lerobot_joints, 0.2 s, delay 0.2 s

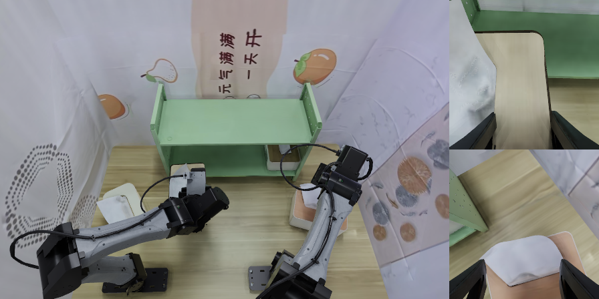R joints -33 62 62 -53 0 0, 242 -386 232, 51 -33 -79, -54 -84 0, 63. L joints -62 72 49 -35 -45 -51, 244 29 180, 81 1 -59, 3 -100 4, 43. Camera -135 -37 951, 57 -2 -82, -2 -100 1
{"right_j1.pos": -33.2, "right_j2.pos": 62.0, "right_j3.pos": 62.0, "right_j4.pos": -52.6, "right_j5.pos": -0.5, "right_j6.pos": -0.2, "right_grip.pos": 64, "left_j1.pos": -61.7, "left_j2.pos": 72.5, "left_j3.pos": 49.3, "left_j4.pos": -34.5, "left_j5.pos": -45.5, "left_j6.pos": -50.9, "left_grip.pos": 44}

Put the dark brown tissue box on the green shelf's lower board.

{"right_j1.pos": -33.2, "right_j2.pos": 62.0, "right_j3.pos": 62.0, "right_j4.pos": -52.6, "right_j5.pos": -0.5, "right_j6.pos": -0.2, "right_grip.pos": 65, "left_j1.pos": -62.0, "left_j2.pos": 74.1, "left_j3.pos": 45.9, "left_j4.pos": -32.2, "left_j5.pos": -44.8, "left_j6.pos": -48.7, "left_grip.pos": 0}
